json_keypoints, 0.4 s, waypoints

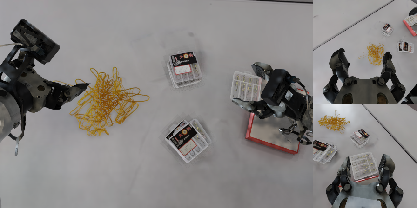R 419 -128 85, 54 73 -42, 84 -52 16, 87. L 413 270 188, 65 -53 -55, -62 -78 3, 103. Camera 152 200 883, 26 -15 -95, -4 -99 14
{"right": {"points": [354.3, -215.8, 134.9, 374.2, -99.9, 76.3, 463.7, -155.8, 93.6]}, "left": {"points": [335.8, 333.9, 253.3, 375.0, 221.9, 189.3, 451.7, 318.1, 186.2]}}

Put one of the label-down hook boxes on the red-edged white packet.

{"right": {"points": [320.2, -276.2, 122.9, 357.2, -168.8, 67.2, 422.1, -214.5, 80.1]}, "left": {"points": [329.7, 310.9, 236.7, 348.3, 192.8, 174.8, 441.3, 271.8, 172.3]}}
